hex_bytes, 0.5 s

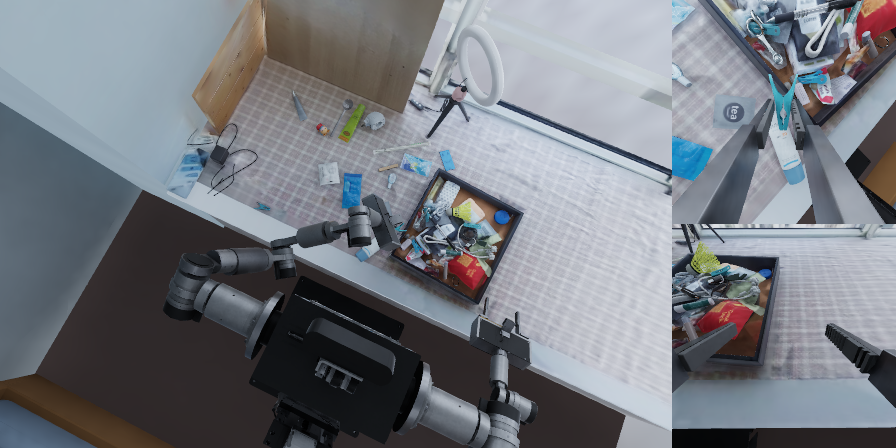R 507 1273 1, 34 62 71, 90 0 -44, 92. L 192 1291 249, 44 90 2, 31 -14 -94, 18. Camera 1408, 0 98 20, 100 0 0

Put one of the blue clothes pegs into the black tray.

800800800800800800000B3CCADA957908DB809F52
